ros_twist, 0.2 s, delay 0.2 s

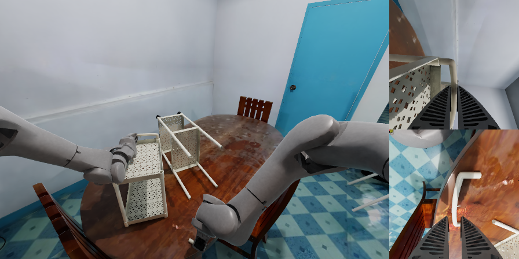R 477 -59 60, 51 -12 -85, 45 88 14, 27. L 780 334 314, 99 8 -12, 12 8 99, 14. Base. Camera 44 24 729, 89 -1 -45, 0 -100 1

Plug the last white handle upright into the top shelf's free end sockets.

right_twist: {linear: {x: 0.000, y: 0.000, z: 0.000}, angular: {x: 0.00, y: 0.00, z: 0.00}}
right_gripper: {position: 0.028}
left_twist: {linear: {x: 0.001, y: -0.002, z: 0.003}, angular: {x: 0.00, y: -0.01, z: -0.01}}
left_gripper: {position: 0.000}
cmd_vel: {linear: {x: 0.000, y: 0.000}, angular: {z: 0.00}}
